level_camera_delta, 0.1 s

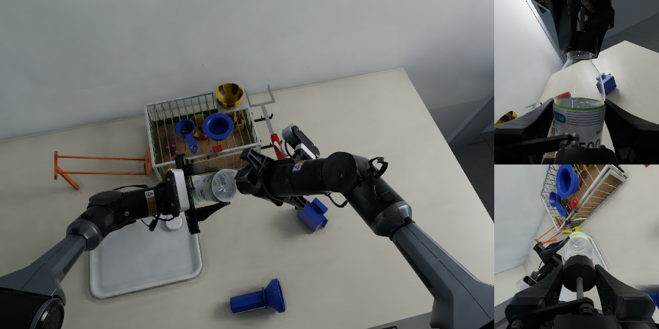R 6 619 291, -65 71 27, 64 70 -31, 46. L -58 678 309, 92 22 32, 20 45 -87, 69. Camera 864, 0 88 47, 100 0 0

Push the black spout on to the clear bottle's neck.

R501500497498499500484 L502499498500502499486
